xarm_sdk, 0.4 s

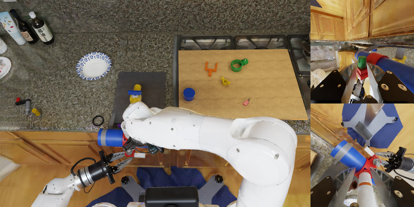R 312 118 155, 18 15 -97, -65 76 0, 37. L 285 176 48, 43 -90 -1, 90 43 -1, 24. Camera -12 0 1031, 49 6 -87, 0 -100 -7
right.set_servo_cartesian([311.8, 117.8, 155.4, -180.0, 13.3, -139.5])
right.set_gripper_position(370)
left.set_servo_cartesian([284.7, 175.8, 48.1, -117.3, 89.0, 178.2])
left.set_gripper_position(240)

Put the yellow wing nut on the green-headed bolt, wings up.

right.set_servo_cartesian([344.7, 76.2, 160.5, -180.2, 13.3, -139.8])
right.set_gripper_position(366)
left.set_servo_cartesian([284.7, 175.9, 48.1, -119.6, 89.1, 175.9])
left.set_gripper_position(0)
